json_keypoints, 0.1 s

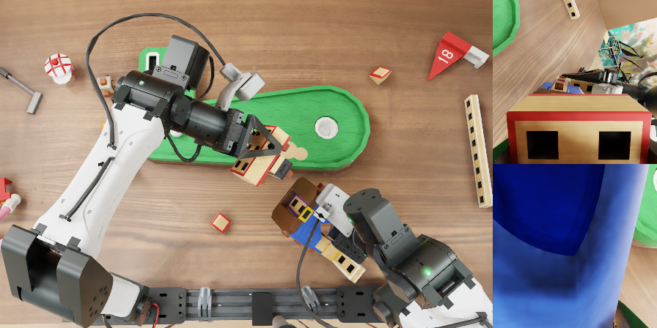R 162 -155 123, 47 19 -86, 74 -62 27, 43. L 254 -7 256, -20 -86 -47, -39 -37 84, 64. Camera 32 22 907, 28 1 -96, -1 -100 -1
{"right": {"points": [105.6, -178.0, 226.4, 139.3, -135.6, 114.7, 185.7, -174.3, 131.8]}, "left": {"points": [278.6, 96.4, 312.2, 238.3, -22.3, 291.2, 270.7, 8.6, 220.6]}}

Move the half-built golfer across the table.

{"right": {"points": [97.4, -181.4, 240.2, 148.9, -142.8, 135.8, 182.5, -176.6, 152.0]}, "left": {"points": [266.0, 87.9, 307.3, 219.7, -22.9, 272.4, 261.3, -1.5, 220.1]}}
